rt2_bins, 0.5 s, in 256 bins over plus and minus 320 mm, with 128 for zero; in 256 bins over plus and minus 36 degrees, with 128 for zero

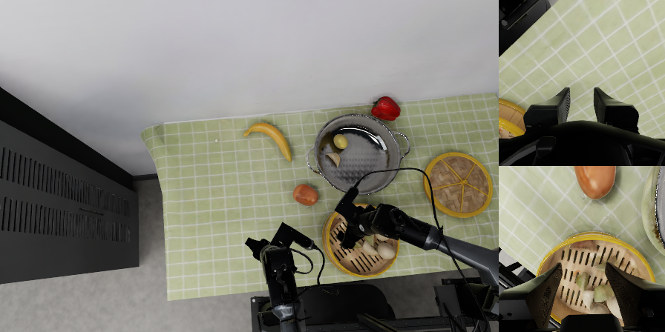R 224 59 83, -1 13 -99, 70 -70 -10, 68. L 175 299 131, 9 1 -100, 59 80 6, 29. Camera 179 356 1058, 26 -3 -97, -9 -100 0

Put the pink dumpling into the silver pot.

0 129 129 117 128 128 128 80 128 128 128 128 128 128 178
